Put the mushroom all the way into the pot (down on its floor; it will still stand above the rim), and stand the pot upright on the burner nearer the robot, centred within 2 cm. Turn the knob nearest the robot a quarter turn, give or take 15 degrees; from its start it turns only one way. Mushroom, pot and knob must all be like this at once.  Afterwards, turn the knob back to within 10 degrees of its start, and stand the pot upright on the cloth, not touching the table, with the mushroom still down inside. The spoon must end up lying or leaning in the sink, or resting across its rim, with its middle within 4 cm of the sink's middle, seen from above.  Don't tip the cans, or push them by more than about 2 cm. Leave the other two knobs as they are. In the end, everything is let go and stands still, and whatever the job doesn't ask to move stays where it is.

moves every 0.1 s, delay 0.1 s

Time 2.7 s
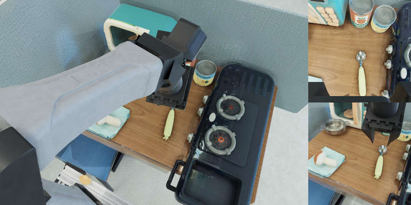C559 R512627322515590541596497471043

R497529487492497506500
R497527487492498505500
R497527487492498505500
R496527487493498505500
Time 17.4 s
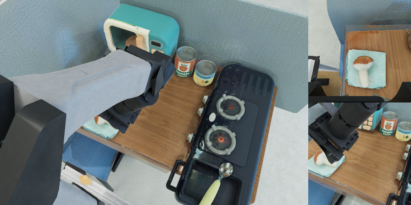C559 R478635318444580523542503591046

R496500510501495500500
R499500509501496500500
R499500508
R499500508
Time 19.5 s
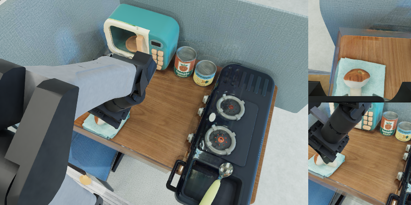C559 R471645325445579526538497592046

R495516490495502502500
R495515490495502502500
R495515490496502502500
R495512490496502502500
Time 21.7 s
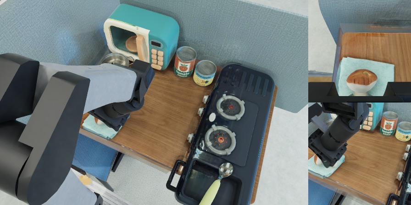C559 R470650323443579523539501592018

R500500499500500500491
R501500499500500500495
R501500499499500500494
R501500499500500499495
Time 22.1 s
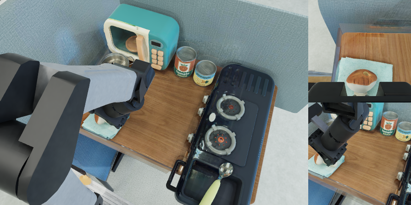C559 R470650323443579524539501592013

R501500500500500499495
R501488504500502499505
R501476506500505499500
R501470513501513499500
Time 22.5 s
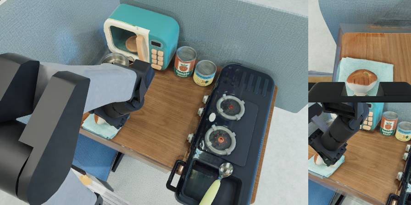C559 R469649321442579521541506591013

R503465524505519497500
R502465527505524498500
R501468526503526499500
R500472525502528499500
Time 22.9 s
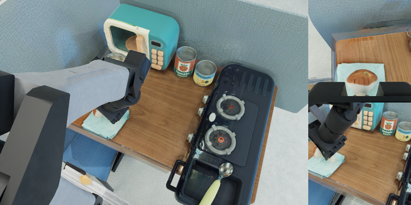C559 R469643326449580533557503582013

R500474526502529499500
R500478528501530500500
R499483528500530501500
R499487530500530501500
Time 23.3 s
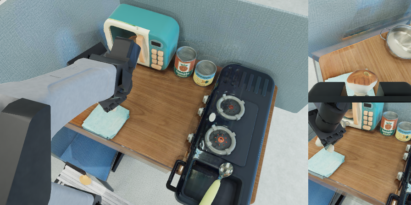C559 R469639334461580545577501564013

R500489532501530500500
R500491533500531500500
R501493533500531501500
R501493534501531501500
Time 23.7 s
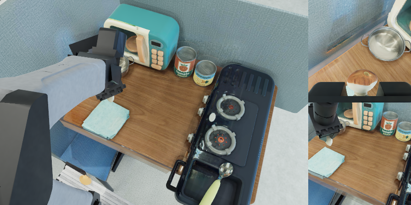C559 R467639343475581554591501541013

R502492535501531500500
R501491536502531500500
R502491538503531500500
R502491538503531500500
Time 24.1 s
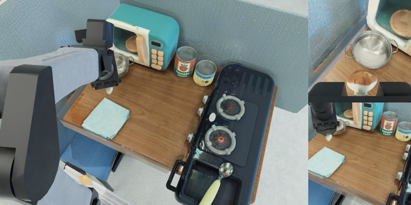C559 R467640352492582557599500514013

R502491538504531500500
R501490536504529500500
R501490532505526500500
R501490528505522500500
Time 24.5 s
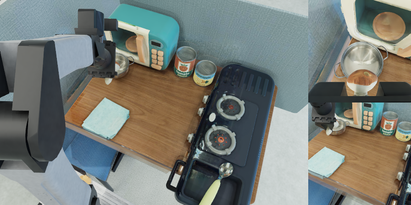C559 R467641361508582557599500487013

R501490520504516500500
R500490518504513500500
R499490518504511500500
R498490519504510500500
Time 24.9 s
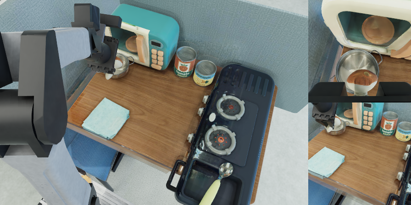C559 R467641364517582555596499473013

R497491518504510500500
R497491518504510500500
R497491519504510500500
R497491516504507500500
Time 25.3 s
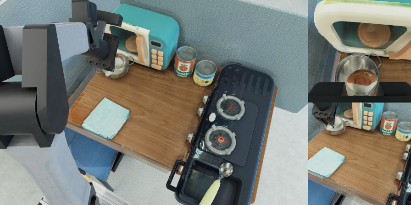C559 R467641367522582553593498464013

R497491513504505500500
R497490510503503500500
R497491510503501500500
R497491510504500500500
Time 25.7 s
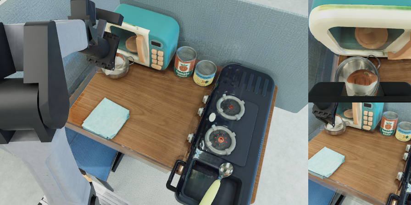C559 R467641368524582552592498461013

R496491510504500500500
R497492509503500501500
R498493507
R499497504
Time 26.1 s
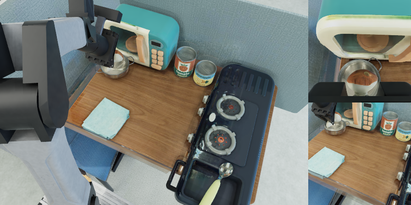C559 R467639370524580555592499461013

hold
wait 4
R501509504
R501517507
R502521506
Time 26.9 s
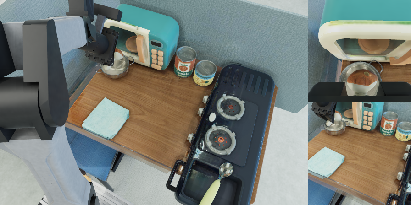C559 R467641372524579556592500461013

R502517502
R502513501
R502512500
R502513498
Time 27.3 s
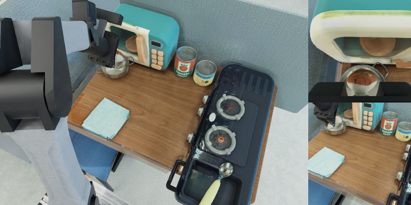C559 R467645374524579556592500461013

R502514497
R502515495
R502516494
R501517493
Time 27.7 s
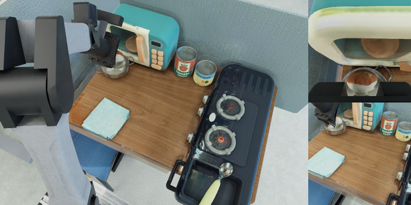C559 R466647376524578557592500461013

R501515492497500500500
R502513490497500500500
R502512489496500500500
R502511489496500500500
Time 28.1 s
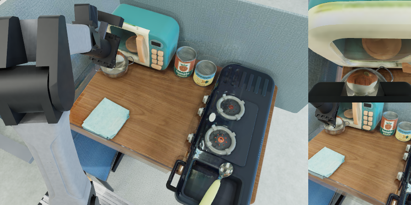C559 R466648376524578557592500461013

R502511489496500500500
R502511489496500500500
R502510490497500500500
R501507493
R500503497
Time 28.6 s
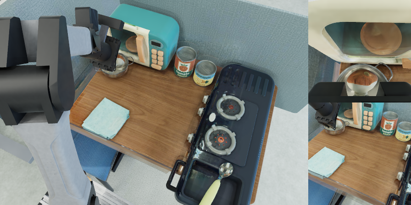C559 R467651374524580555592499461013

hold
hold
hold
hold
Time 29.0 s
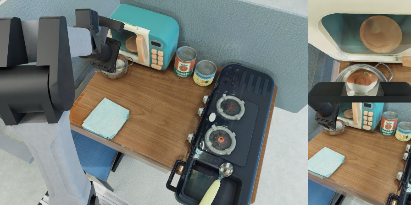C559 R467651374524580555592499461013

hold
R501500500500499500517
R501499500500499500517
R500499500500500500510
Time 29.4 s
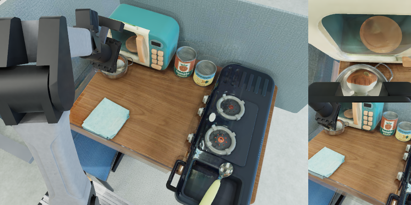C559 R466651374524580555592499461032

hold
hold
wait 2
R501487506
R501476512
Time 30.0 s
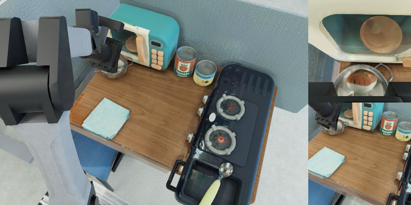C559 R466651373524581554592499461028

R501462513
R500452515505500500500
R507460503507504503500
R512464498510507506500
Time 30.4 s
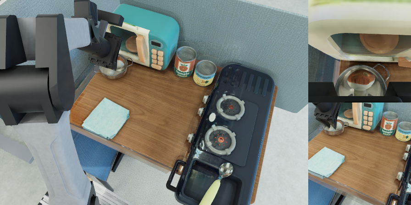C559 R467646373524583550592497461028

R514468496511508507500
R513476493509509507500
R509484493508508507500
R506487493507507507500
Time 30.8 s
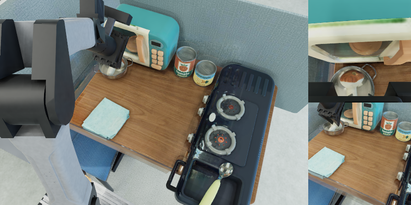C559 R471642370524581553588504453028

R506485496507506506500
R506483497507506506500
R505482498508506505500
R505482498507506505500
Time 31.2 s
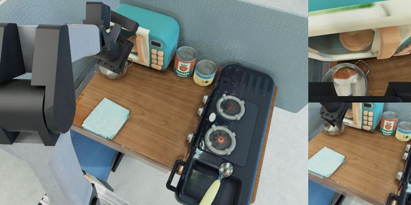C559 R473642367523581553585510449028

R505483499507505504500
R504483501506504503500
R502484502506502502500
R500483503506502502500
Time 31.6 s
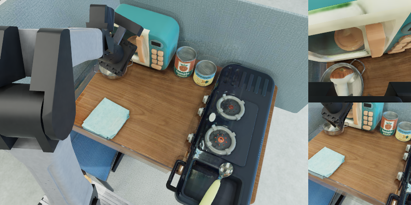C559 R474642366522581554584512447028

R501483503505502501500
R501483504505502501500
R501483504505501501500
R501485504505501501500
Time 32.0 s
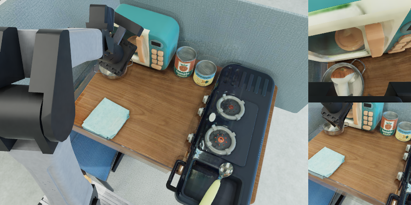C559 R474641366522580555583514446028

R501491502503501500500
R501497501
hold
hold
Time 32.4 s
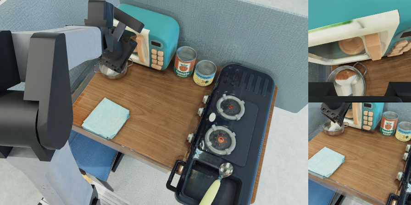C559 R474638367522579558583516446028

hold
R503512502500501500500
R505520504500502500500
R506527502498503500500
R505533498495503500500
R503536496493502500500
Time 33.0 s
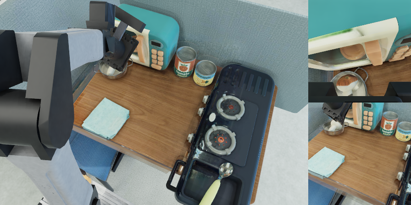C559 R476639370523576561582519446028

R503533496494502500500
R503528498495502500500
R503526498495501500500
R502526497495501500500
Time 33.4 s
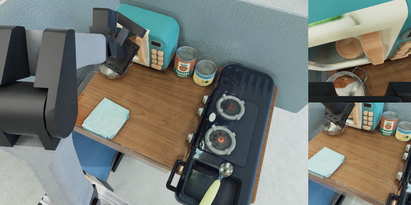C559 R476644370523577560581519445028

R502526498495501499500
R501526497495501499500
R501524496495501499500
R501521495495501499500
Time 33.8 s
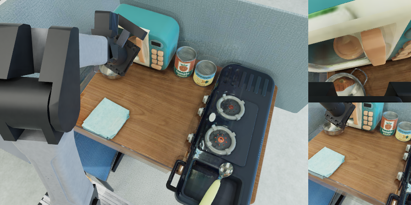C559 R476646371523577560581519445028

R501519495495501499500
R501519495495500499500
R501519495495500499500
R501519495495500499500
R501515495496500499500
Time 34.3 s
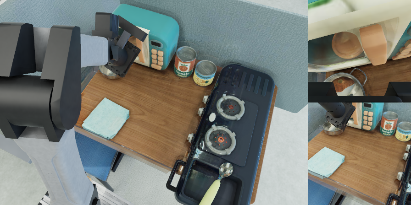C559 R476649370523578558581518444028

R501508497
R501502499
hold
hold
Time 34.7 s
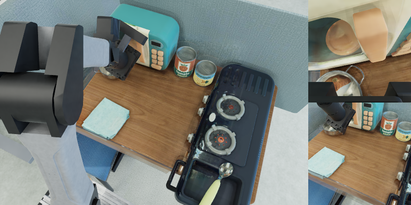C559 R476651370523579557581517443028

R500501500500500500472
R500501500500500500472
R500501500500500500486
R500501499499500500495
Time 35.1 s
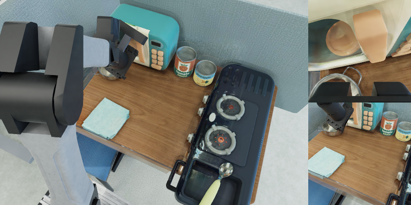C559 R476651370524579557581517443006

R500501499499500500495
R500501499499500500495
R500482502
R500464505
R510454497502505500495
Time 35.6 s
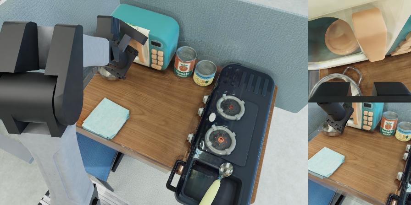C559 R476650368523582552580514442006

R520446491507510499495
R528445486509516498495
R533450481510519498495
R530462477508519499495
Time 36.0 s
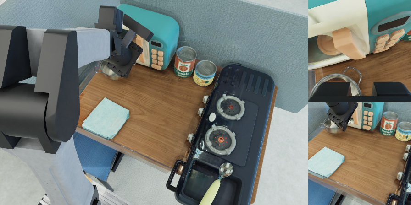C559 R483640362530581549574513434006

R529471472506519500495
R529472471506519499495
R529470474507519499495
R530470474507519499495
